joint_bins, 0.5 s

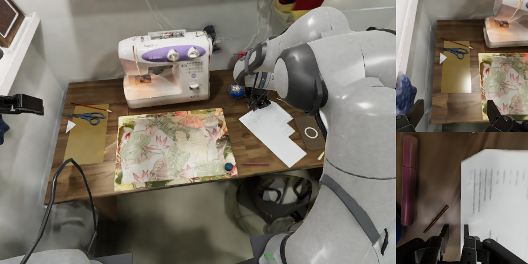R joints 11 34 -16 -114 17 146 43, 609 -355 15, 1 0 -100, -87 -50 -1, 25. L joints 4 -63 6 -161 0 126 8, 352 354 392, 48 -2 -88, -2 -100 1, 88. Camera -18 6 817, 54 -9 -84, -13 -99 3

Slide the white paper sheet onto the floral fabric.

123 135 130 133 130 130 124 69 128 128 128 128 128 128 128 255
